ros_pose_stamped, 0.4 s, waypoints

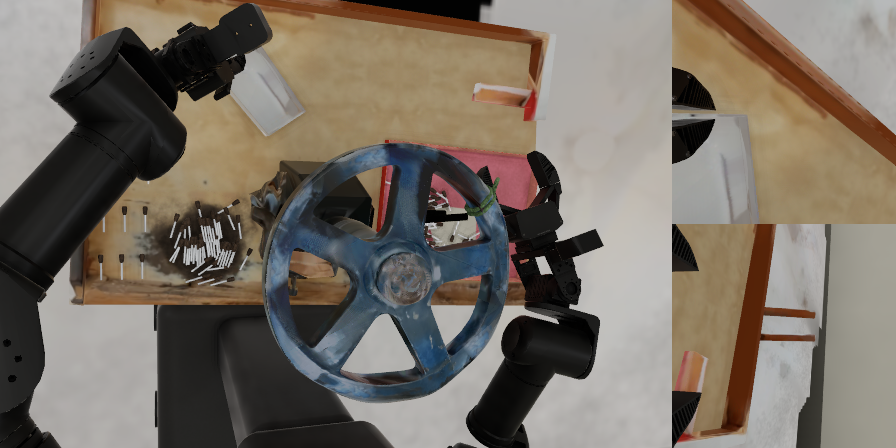R 472 -322 114, 92 28 -28, 29 -96 -2, 90. L 608 110 27, 27 -46 -85, -87 -50 0, 7. Camera 460 204 905, -12 -29 -95, 3 -96 29
right_pose: {position: {x: 0.4723, y: -0.3221, z: 0.1140}, orientation: {x: -0.793, y: -0.111, z: -0.591, w: 0.096}}
right_gripper: {position: 0.0903}
left_pose: {position: {x: 0.6077, y: 0.1105, z: 0.0270}, orientation: {x: 0.833, y: -0.480, z: 0.240, w: 0.137}}
left_gripper: {position: 0.0071}

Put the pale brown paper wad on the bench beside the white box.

right_pose: {position: {x: 0.4687, y: -0.3096, z: 0.1619}, orientation: {x: -0.807, y: -0.158, z: -0.558, w: 0.111}}
right_gripper: {position: 0.0166}
left_pose: {position: {x: 0.6059, y: 0.1092, z: 0.0397}, orientation: {x: 0.832, y: -0.481, z: 0.239, w: 0.139}}
left_gripper: {position: 0.0260}
